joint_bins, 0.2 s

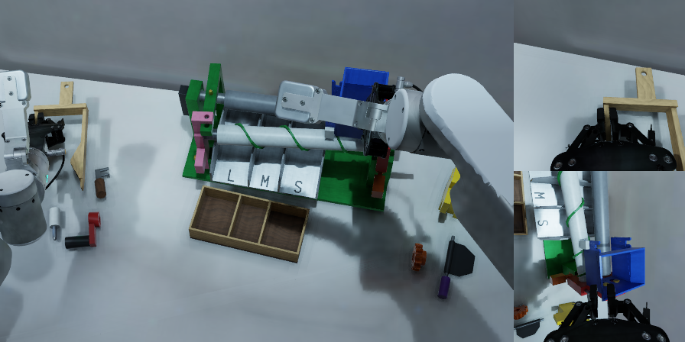R joints 92 23 -83 -65 6 38 57, 650 -74 232, 54 20 -82, 84 -1 55, 11. L joints -48 38 51 -56 -72 15 28, 693 428 45, 82 28 -49, 33 -95 0, 6. Camera 103 -15 1043, 48 8 -87, 15 -99 0

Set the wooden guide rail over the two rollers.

128 128 128 128 128 128 128 38 136 131 125 107 124 128 148 0
